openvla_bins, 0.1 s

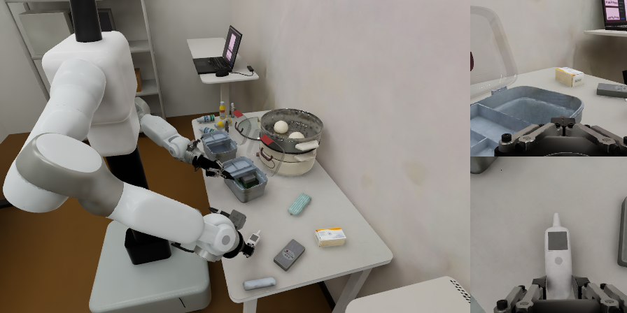R 41 314 873, 28 42 86, 85 30 -42, 31. L -9 95 1090, 86 45 -26, -48 52 -70, 0. Camera 822, 0 -80 -59

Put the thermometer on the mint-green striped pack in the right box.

130 109 130 122 111 117 49 128 128 128 128 128 128 1
